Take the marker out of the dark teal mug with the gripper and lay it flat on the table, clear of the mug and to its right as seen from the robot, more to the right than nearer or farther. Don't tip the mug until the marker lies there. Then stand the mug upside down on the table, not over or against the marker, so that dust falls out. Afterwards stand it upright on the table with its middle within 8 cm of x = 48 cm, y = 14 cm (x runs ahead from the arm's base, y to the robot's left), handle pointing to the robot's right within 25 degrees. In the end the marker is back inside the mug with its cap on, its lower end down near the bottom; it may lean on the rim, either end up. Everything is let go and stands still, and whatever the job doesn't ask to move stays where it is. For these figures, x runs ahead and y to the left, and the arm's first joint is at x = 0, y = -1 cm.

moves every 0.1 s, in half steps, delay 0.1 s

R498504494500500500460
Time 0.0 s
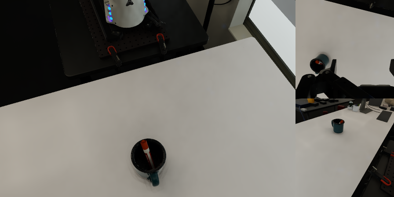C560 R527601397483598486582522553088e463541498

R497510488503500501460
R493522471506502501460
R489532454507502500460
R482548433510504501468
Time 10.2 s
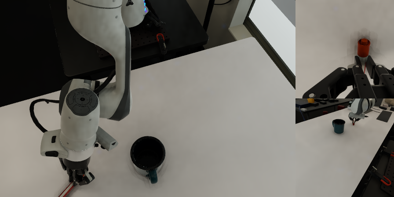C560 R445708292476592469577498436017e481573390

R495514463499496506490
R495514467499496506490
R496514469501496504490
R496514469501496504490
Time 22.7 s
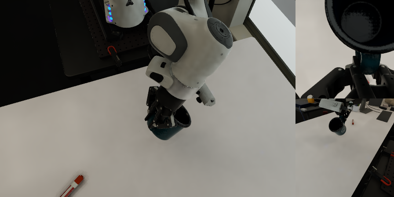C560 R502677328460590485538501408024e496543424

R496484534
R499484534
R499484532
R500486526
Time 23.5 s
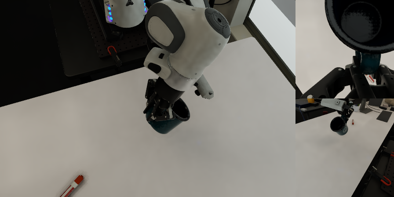C560 R501674332461591485536500407024e493540427

R501504494
R501506494
R501504494
R501504494
R501504494
R501504494
R501504494
R501504494
R500502493
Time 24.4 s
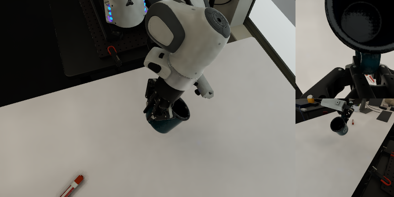C560 R501675333460591485536500407024e493540427

R500500493
R500500493
R499500496
hold
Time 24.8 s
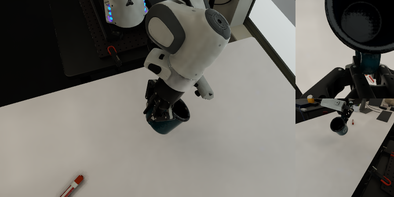C560 R501675332460591485536500407024e494541427

hold
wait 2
R500502500497500507490
R500502500494500513490
R498506501488500532490
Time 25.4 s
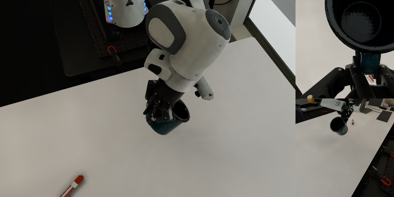C560 R501675332459590484536500407024e494541427

R498510501483500547490
R502516499475500564490
R502520496471500576490
R501524490470500578490
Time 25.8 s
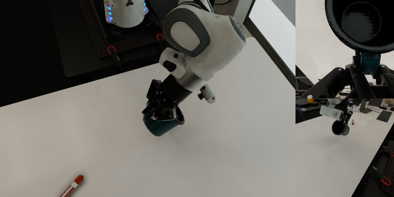C560 R500676333436573476536501407024e503545424

R498526487470500575490
R495526482475500560490
R492522481481500548490
R490512481488500532490
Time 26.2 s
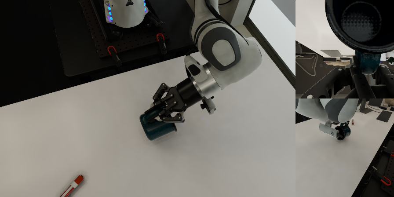C560 R501681334417545468536500407024e518555420

R488500482491500523490
R488498486494500513490
R487498492498500508490
R488498496499500506490
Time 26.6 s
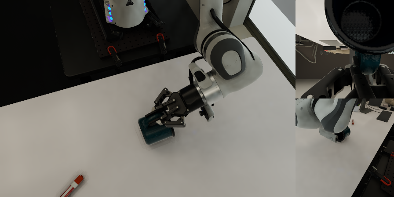C560 R501682332414538467536500407024e523561418

R490498499
R490498499501500504519
R493496500501498504519e516504513
R497496502499498503519e516504513
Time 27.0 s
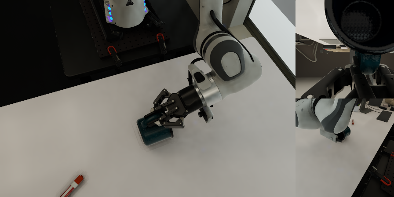C560 R500681331413536466536499407032e524562419

R501502504503498501511
R504512509507500493500
R499516510510502486500
R497518509516502470500
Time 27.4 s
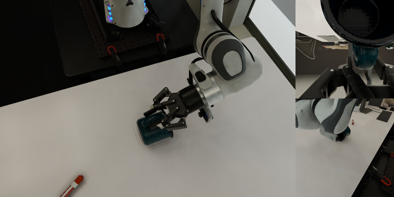C560 R501680330413534465537499407042e525562420

R495516511521502455500
R494510513529502435500
R497500517534502420500
R499492520535502412500
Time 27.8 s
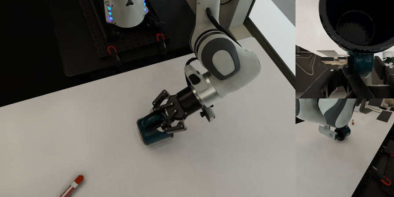C560 R501684329421553469537500407042e519558419

R502488525536502409500
R508488531533500409500
R515490531532498410500
R517492529529498416500
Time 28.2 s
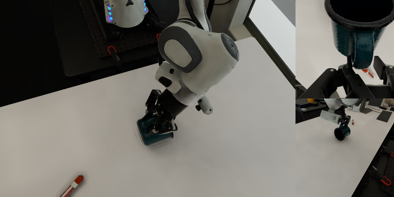C560 R500685329457589485535502406042e500547419

R518492527525498426500
R516492521517498443500
R515492516511498459500
R516492513505498475500
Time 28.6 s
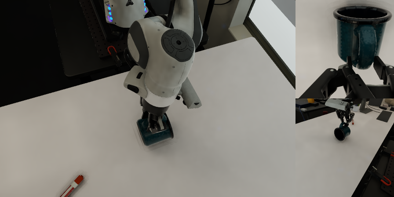C560 R501685331485599497535502407042e491544419

R516492513502498484500
R515490512499500491500
R511490509497500492500
R507488510498500494500
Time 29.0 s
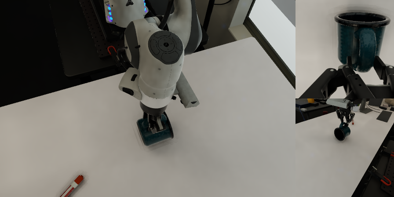C560 R502686331491600499537502407042e489544419

R504490509498502494500
R501490509
R500492507
R501494504
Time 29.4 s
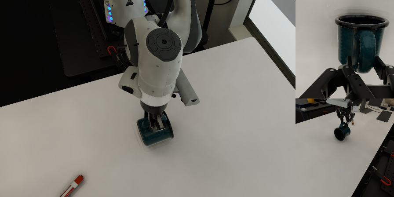C560 R503684332493600498536501407042e488543420

hold
hold
hold
R501504497
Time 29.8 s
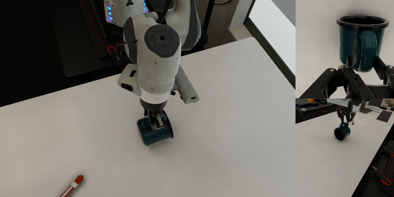C560 R503684333494600498536500407042e487542421

R501504497
R501504497
R501504497
R501504497
R501504497
R501504497
R501502497500500500460
R501502497500500500460
R501502497500500500462
R501500497500500500470
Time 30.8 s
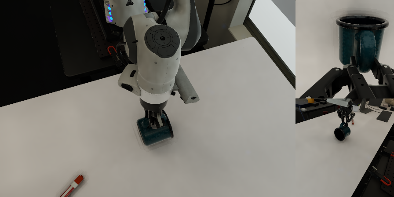C560 R503684333494600498536500407027e487543421

R504496499497500507478
R510490501494500513478
R523482506489500531478
R537474512482500545490
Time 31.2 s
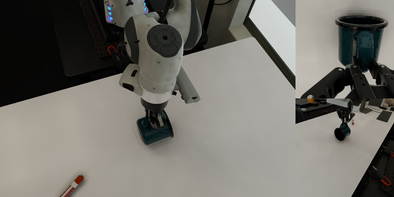C560 R503684333491600497537500407023e489543422

R552470521476502561490
R562470529471504572490
R566480531468504579490
R566488524466504580490
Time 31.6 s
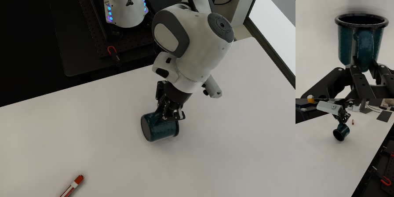C560 R512681337463592486538502408023e497543425

R565500512466504575490
R564510503465502571490
R564522499470502560490
R565530498474502551490
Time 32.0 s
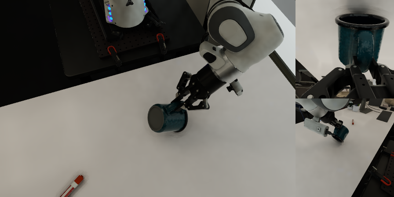C560 R523680344434571476537503407023e513549426

R565540498480502535490
R568550498484500523490
R565558500489502512490
R559560502493502507490
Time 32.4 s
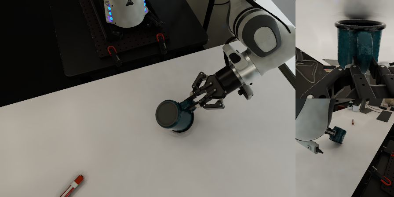C560 R534684347423556470538502407023e527559425

R546556501493504504490
R535550499493506504490
R526538495493506504490
R520526494495506503490
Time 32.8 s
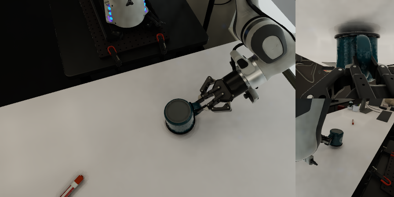C560 R541693349422555469538502408023e533567424

R514516493494504502490
R512510492494504502490
R509502492494504502490e517518508
R509500492494504502490e517516508
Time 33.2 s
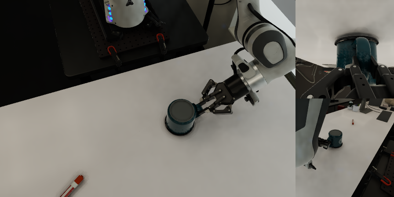C560 R543698350422555470538502407023e536571423

R506496491494502502490
R506494491495502503490
R506492491
R505492489
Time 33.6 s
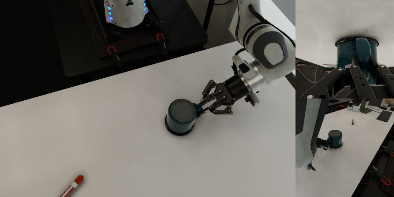C560 R544699350422554470537502407023e537572423

R505490489
R505490489
R505490489495500503525
R504490492497500502526
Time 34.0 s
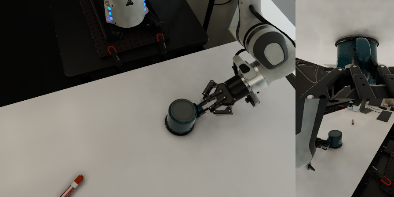C560 R544699350421554470536502407023e537572424

R503490493497500502525
R499492498498500501517e508500512
R496498501498500501509e508500512
R495504503
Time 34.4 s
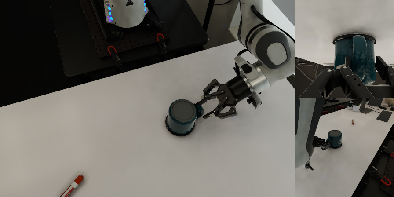C560 R545697348421553469536500407048e538573424

R495512503
R495514503
R496512501
R497512499
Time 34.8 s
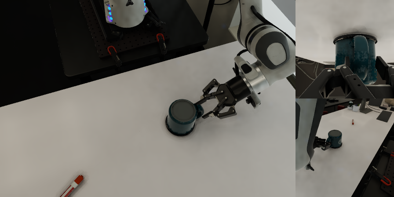C560 R544698349420552469536500407049e539574425

R499508498
R502508499
R502506499
R502506499
R502506499
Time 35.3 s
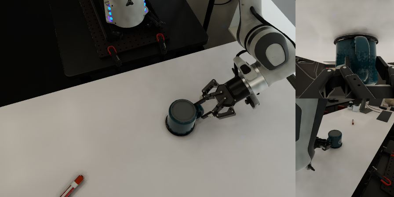C560 R544698349420551469536500407049e539574425

R500506500
R498504501
hold
hold
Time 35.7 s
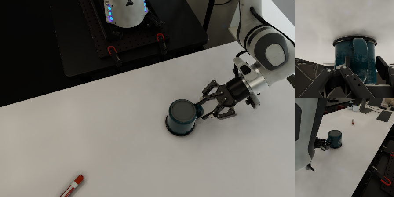C560 R544699348421553469536500407049e539574425

R497500502
R497500502
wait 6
R500498500502500499460
R500498500502500499460
R501498502502500499460
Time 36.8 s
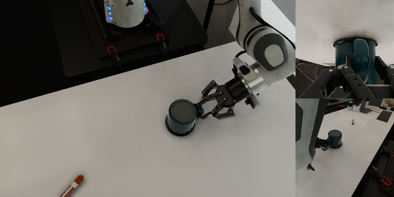C560 R544699348421553469536500407036e539574425

R501496502500500500465
R501490502500500500474
R497484499500500500477
R494464499500500500477
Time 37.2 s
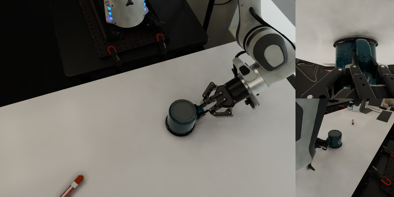C560 R544699348421553469536500407023e539574425

R489444498500500500477
R489412498
R487386499
R498372511500500500490
